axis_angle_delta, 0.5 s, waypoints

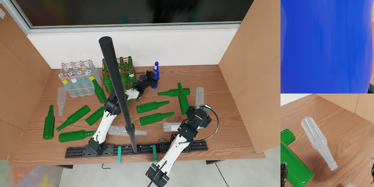R 162 -406 217, 65 -64 -41, -70 -72 1, 92. L 530 -169 132, 70 -69 -18, -70 -71 1, 61. Camera -200 -23 1008, 55 -1 -84, -4 -100 -1

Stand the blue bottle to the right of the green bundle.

right position: 0.0 0.0 0.0; rotation: 0.68 0.58 0.46 0.1
left position: 0.5 -0.5 0.0; rotation: -0.32 -0.90 0.31 1.7; gripper: 2.0
